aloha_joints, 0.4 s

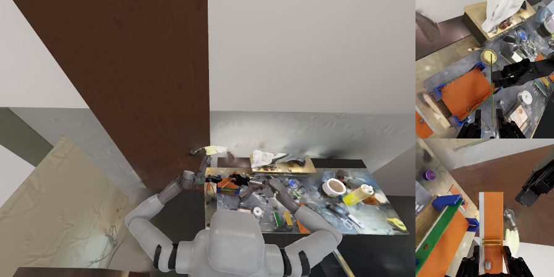R joints 44 59 -61 -104 -17 -18 25, 463 -66 175, 42 78 -47, 40 31 87, 35. L joints -48 48 50 -114 -110 51 24, 437 23 217, 33 -72 -61, -60 -66 45, 22. Camera -63 66 1197, 65 3 -76, 4 -100 -1
[-0.840, 0.841, 0.880, -1.982, -1.920, 0.882, 0.422, 0.31, 0.768, 1.034, -1.058, -1.822, -0.299, -0.313, 0.441, 0.50]

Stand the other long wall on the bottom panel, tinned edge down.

[-0.871, 0.857, 0.920, -1.981, -1.928, 0.857, 0.410, 0.32, 0.774, 0.995, -1.054, -1.805, -0.337, -0.339, 0.397, 0.00]
